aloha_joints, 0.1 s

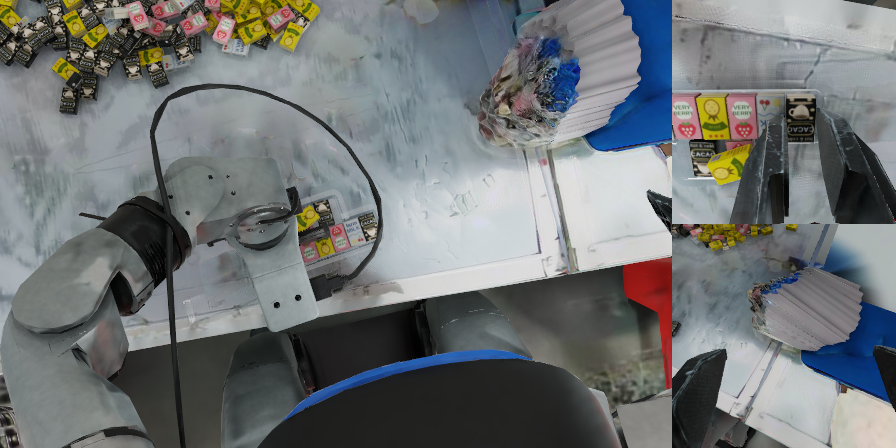R joints 21 -14 -53 -36 -1 40 79, 165 -287 218, 76 29 -58, 35 -93 0, 82. L joints -58 28 -85 30 35 -34 -59, 201 60 26, -18 0 -98, -8 100 1, 14. Camera 98 24 834, 15 -4 -99, -24 -97 0
[-1.008, 0.487, -1.477, 0.517, 0.607, -0.595, -1.026, 0.17, 0.359, -0.250, -0.926, -0.628, -0.022, 0.702, 1.382, 1.00]

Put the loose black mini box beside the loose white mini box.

[-1.008, 0.486, -1.477, 0.518, 0.607, -0.595, -1.026, 0.17, 0.359, -0.250, -0.926, -0.628, -0.022, 0.702, 1.382, 1.00]
